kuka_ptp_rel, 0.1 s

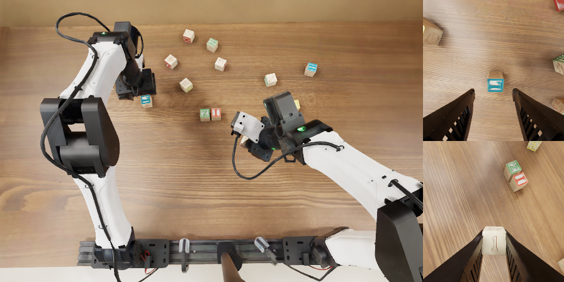R joints 23 91 49 -24 -19 -39, 293 -66 77, 23 45 -86, 91 -41 3, 30. L joints -1 132 109 -65 -1 -9, 454 246 57, 3 0 -100, 15 -99 0, 57. Camera 65 30 786, 31 0 -95, -2 -100 -1

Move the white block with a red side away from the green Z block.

R: PTP_REL {A1 -0.30, A2 -2.18, A3 -1.92, A4 -0.46, A5 -0.14, A6 -0.34}
R: GRIP(19.7)
L: GRIP(57.5)
